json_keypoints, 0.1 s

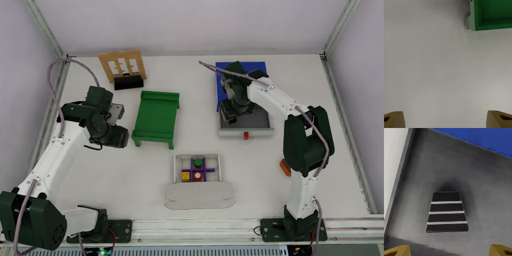R 384 -143 84, 20 3 -98, 31 -95 3, 44. L 250 256 153, 26 -5 -97, -17 -98 0, 47. Camera -168 6 954, 50 0 -87, -1 -100 -1
{"right": {"points": [360.3, -147.3, 201.3, 374.2, -112.8, 82.8, 394.3, -173.5, 84.8]}, "left": {"points": [219.2, 262.4, 269.2, 244.0, 223.3, 153.5, 255.7, 289.6, 153.2]}}

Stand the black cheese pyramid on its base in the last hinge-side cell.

{"right": {"points": [365.7, -150.5, 202.1, 379.3, -111.9, 84.8, 400.0, -172.8, 84.8]}, "left": {"points": [219.0, 262.1, 269.2, 243.8, 222.9, 153.5, 255.6, 289.5, 153.2]}}
